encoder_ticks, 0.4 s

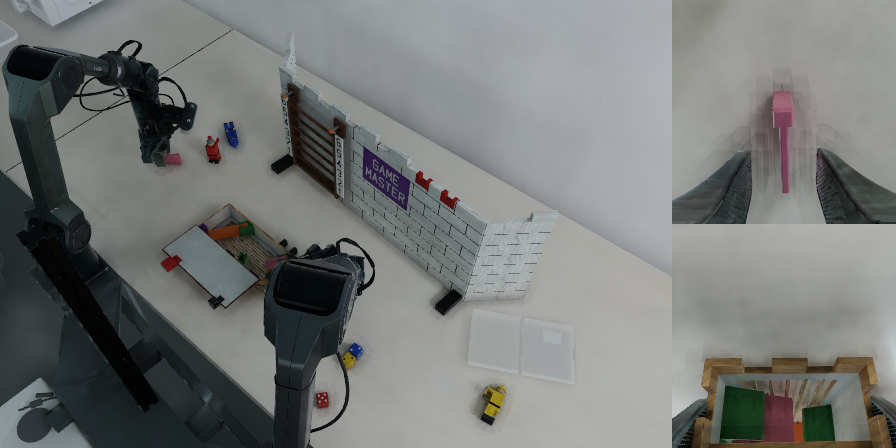R joints 31 116 -53 78 39 51, 261 2 31, -3 68 -73, -100 -5 0, 84. L joints 24 108 -58 0 47 72, 286 436 29, -1 1 -100, -72 -70 0, 37. Camera -108 -512 1010, 43 43 -79, 70 -71 -1
2398,3368,1448,2940,2497,2632,84,2321,3276,1384,2047,2578,2862,37

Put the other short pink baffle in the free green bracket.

2398,3368,1448,2940,2497,2632,43,2319,3277,1384,2047,2578,2861,0
